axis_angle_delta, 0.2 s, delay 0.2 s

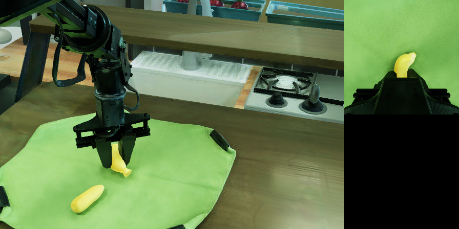R 349 60 23, 1 0 -100, 62 -79 1, 18. Camera -151 -199 404, 82 29 -49, 34 -94 0

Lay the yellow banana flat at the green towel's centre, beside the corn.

position: -0.1 0.3 -0.2; rotation: 0.40 0.77 -0.50 1.0; gripper: 0.0
